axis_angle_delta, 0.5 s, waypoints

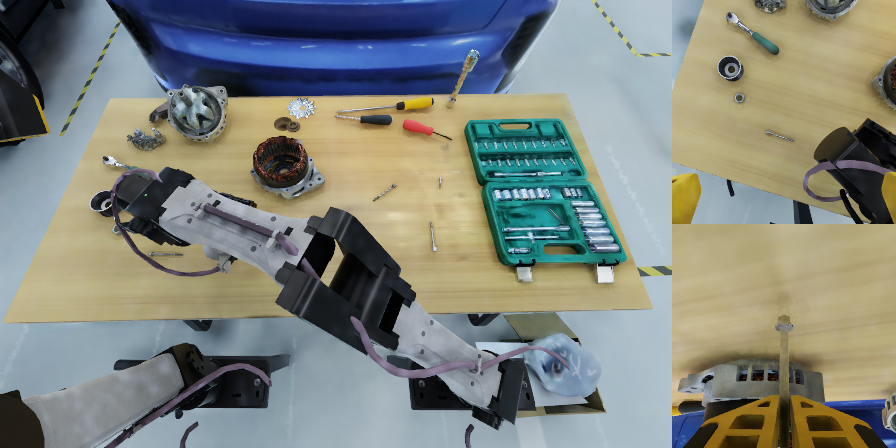R 316 195 65, 57 -15 -81, 26 97 0, 4. L 235 353 362, 45 16 -88, 32 -95 -1, 94. Camera 59 5 557, 41 0 -91, 1 -100 0

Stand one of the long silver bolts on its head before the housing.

right position: 0.8 -0.8 -1.4; rotation: -0.70 -0.70 -0.11 3.9; gripper: 0.0
left position: 0.0 0.0 0.1; rotation: 0.01 -0.38 -0.93 0.2
